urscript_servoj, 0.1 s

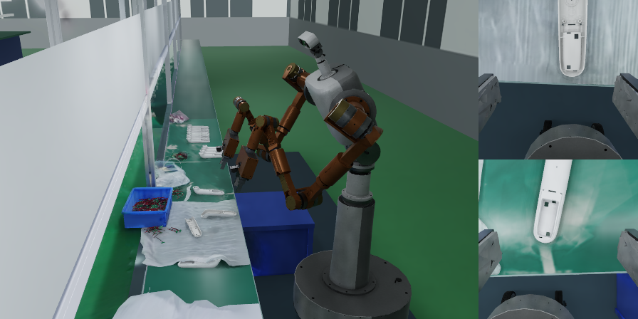R joints 159 -103 -92 -108 -17 127 14, 604 -152 143, 35 0 -94, -1 -100 0, 57. L joints 25 114 -54 -104 15 132 -53, 556 105 142, 33 3 -94, 6 -100 -1, 56. Base. Camera 691 1773 868, -8 -94 -34, -100 8 0
servoj([2.7683, -1.8024, -1.6101, -1.8891, -0.2930, 2.2127, 0.2498]) # right
rq_move(82) # right
servoj([0.4377, 1.9975, -0.9455, -1.8095, 0.2623, 2.3052, -0.9200]) # left
rq_move(84) # left
set_base([0.000, 0.000, 0.0000])

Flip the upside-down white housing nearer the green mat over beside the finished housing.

rq_move(85) # right
rq_move(83) # left
set_base([0.010, 0.000, 0.0000])
